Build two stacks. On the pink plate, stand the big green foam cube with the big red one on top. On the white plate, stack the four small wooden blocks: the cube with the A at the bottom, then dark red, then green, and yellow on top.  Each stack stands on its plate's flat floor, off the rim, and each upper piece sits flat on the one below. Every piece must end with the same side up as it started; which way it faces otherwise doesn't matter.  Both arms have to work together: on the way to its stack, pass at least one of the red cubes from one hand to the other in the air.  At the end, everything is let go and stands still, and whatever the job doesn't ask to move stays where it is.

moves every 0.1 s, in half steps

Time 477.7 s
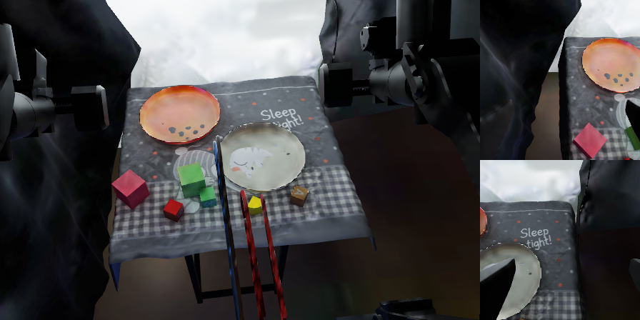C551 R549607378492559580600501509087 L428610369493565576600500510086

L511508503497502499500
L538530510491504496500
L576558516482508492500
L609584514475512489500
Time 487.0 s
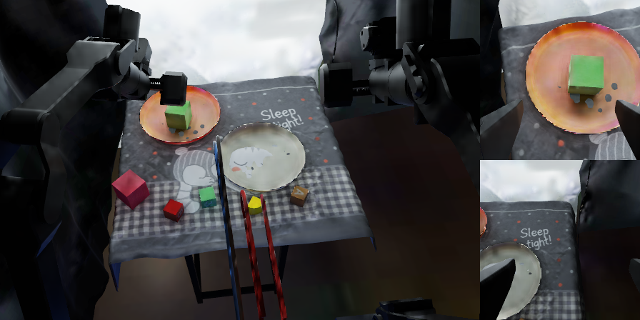C551 R549607378492559580600501509087 L452641409505580560600500491070

L488470484506498499500
L496490493
hold
hold
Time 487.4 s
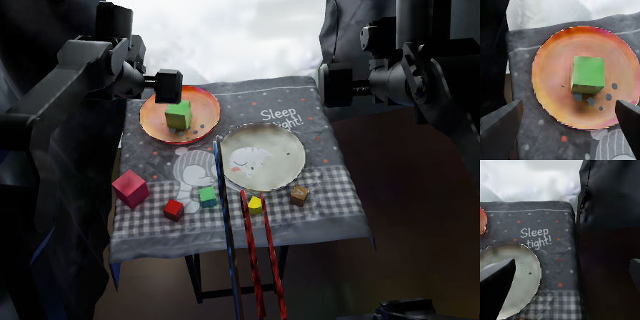C551 R549607378492559580600501509087 L451638408505579561600500492070

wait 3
R492516502495494496500
R473562506481480488500
R449620504465462479500
R431664491452446472500
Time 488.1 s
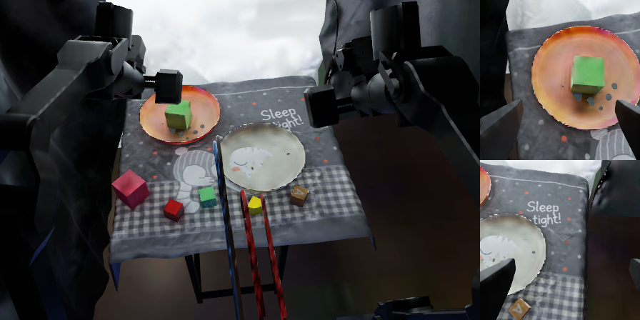C551 R543623378486573567596494527087 L451638408505579561600500492070

R423684470446436471500
R428682447447432472500
R441662433450434478500
R458622434462446485500
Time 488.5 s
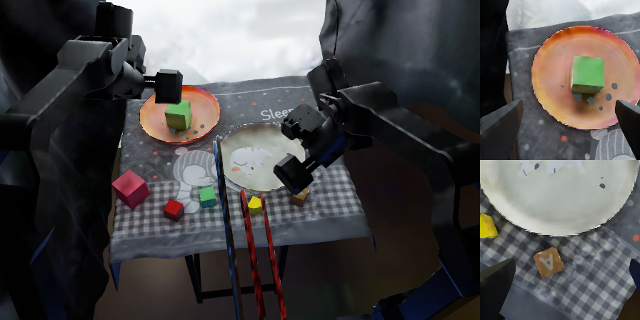C551 R530657366478593528573496569087 L451638408505579561600500492070

R476574454476468491500
R491530480491488496500
R498504497
hold
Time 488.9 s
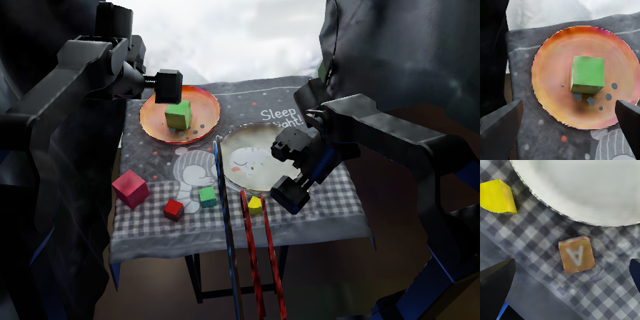C551 R529663362478596519566500575087 L451638408505579561600500492070

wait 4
R504510502500490500464
R507520505500480500464
R507528505500476500479
R505530504500476500500
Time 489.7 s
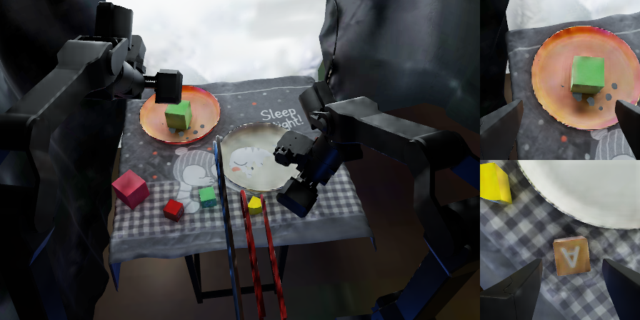C551 R530667363476596516556500583049 L451638408505579561600500492070

R500530504500478500505
R498530504500478500500
R495528503500486500488
R494528501499494498488
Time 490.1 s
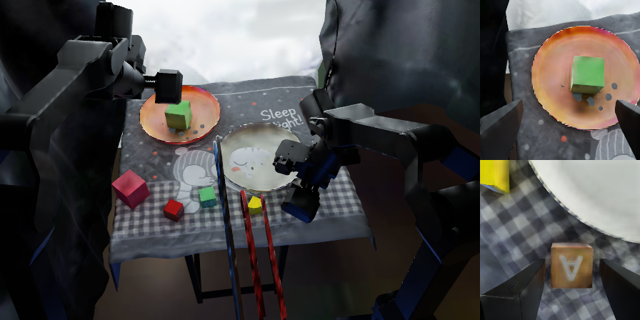C551 R530673364474596513545500589038 L451638408505579561600500492070

R496518500500500500474
R497510499498500501478
R500504500498500501487
R498502501500500500490
